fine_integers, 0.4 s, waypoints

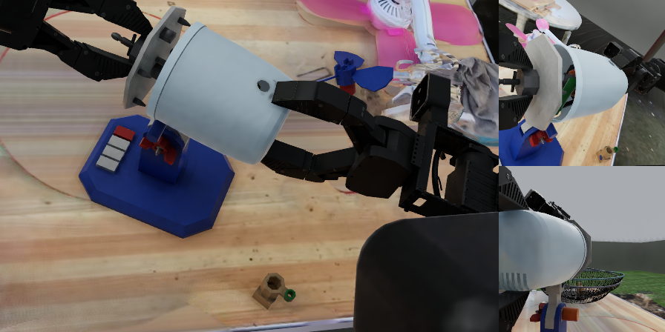R 421 -13 225, 39 92 3, 2 3 -100, 95. L 509 112 235, 2 -85 -52, -56 42 -71, 34. Camera 4 201 850, 48 -26 -84, -16 -96 21
42087,-1264,22509,-15169,3027,-3226,9502,50857,11198,23468,7564,-24104,13624,3394

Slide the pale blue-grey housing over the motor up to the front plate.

43181,168,22583,-15142,3104,-3355,8436,50814,11167,23402,7562,-24105,13624,2118
